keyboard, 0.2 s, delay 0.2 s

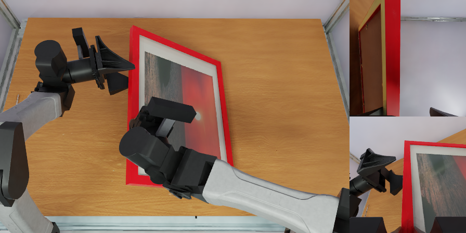R -84 634 255, -29 42 86, 86 51 4, 18. L -99 622 382, 97 2 24, 2 -100 1, 74. Camera 843, 1 92 40, 100 -2 0

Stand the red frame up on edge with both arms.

R> d26 r19 w2 j6 x18 L> d24 r19 w3 k1
